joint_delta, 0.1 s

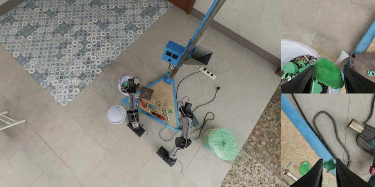R joints 24 133 125 -62 8 17, 497 -32 144, 37 2 -93, 10 -99 2, 18. L joints 47 106 87 -33 15 24, 365 560 197, 59 27 -76, 34 -94 -7, 43. Camera 79 228 1362, 19 17 -97, 66 -75 0

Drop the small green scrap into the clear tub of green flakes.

R464443462511483475495 L469460453517538534496
